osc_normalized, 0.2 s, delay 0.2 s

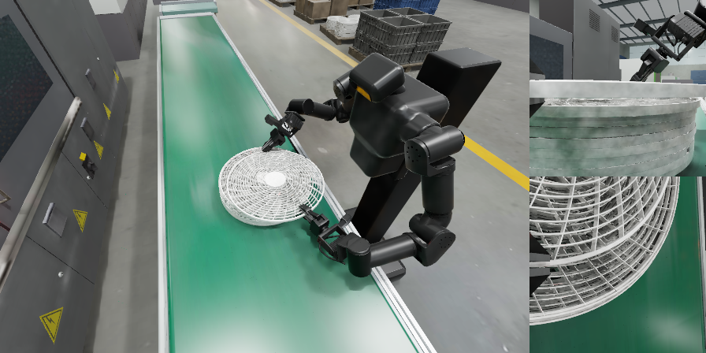R 359 -341 145, 69 -8 -72, -11 -99 0, 6. L 320 80 135, 31 -95 -1, 0 1 -100, 13. Camera 655 615 973, -20 -66 -72, -95 30 0

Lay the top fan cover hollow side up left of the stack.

[0.002, 0.000, 0.035, 0.022, -0.003, 0.001, 1.00, 0.000, -0.002, 0.073, 0.000, 0.000, 0.000, 1.00]
